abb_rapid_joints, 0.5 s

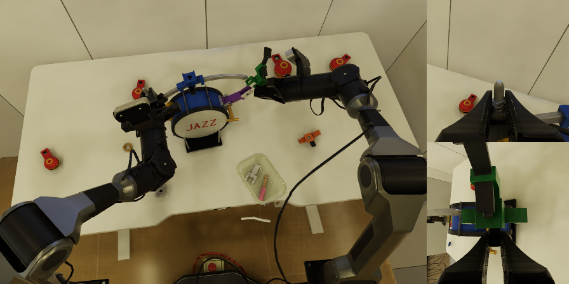R joints -4 112 -84 61 60 -34, 453 -169 180, 34 74 -58, 14 -65 -75, 13. L joints -47 103 -59 -70 -57 29, 436 115 227, 98 12 -16, 16 -95 28, 14. Camera -7 -15 868, 43 -3 -90, -7 -100 -1
T_ROB_R: MoveAbsJ [-3.7,111.8,-83.6,60.8,60.2,-34.0], vmax, fine, tool0;
T_ROB_R: g_MoveTo 12.6;
T_ROB_L: MoveAbsJ [-46.6,102.5,-59.0,-70.0,-57.2,29.3], vmax, fine, tool0;
T_ROB_L: g_MoveTo 14.3;

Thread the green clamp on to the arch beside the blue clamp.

T_ROB_R: MoveAbsJ [-3.7,111.8,-84.2,60.0,58.9,-33.3], vmax, fine, tool0;
T_ROB_R: g_MoveTo 0.0;
T_ROB_L: g_MoveTo 0.0;
